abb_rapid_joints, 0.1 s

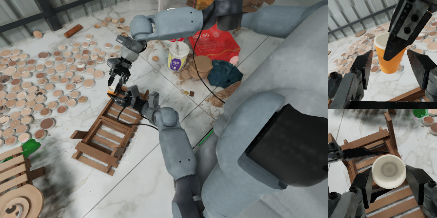R joints 3 83 -56 58 38 -20 -49, 500 222 305, -11 70 -70, 99 11 -4, 41. L joints 77 -70 -2 -101 -2 11 -44, 493 227 291, 95 27 -18, 19 -91 -38, 47. Camera 84 395 933, 25 -40 -88, -69 -71 13
T_ROB_R: MoveAbsJ [2.9,82.5,-55.5,57.5,38.3,-19.9,-48.6], vmax, fine, tool0;
T_ROB_R: g_MoveTo 41.5;
T_ROB_L: MoveAbsJ [76.9,-69.6,-2.3,-101.0,-1.8,11.5,-44.5], vmax, fine, tool0;
T_ROB_L: g_MoveTo 47.0;

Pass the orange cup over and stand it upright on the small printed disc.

T_ROB_R: g_MoveTo 39.9;
T_ROB_L: g_MoveTo 41.8;
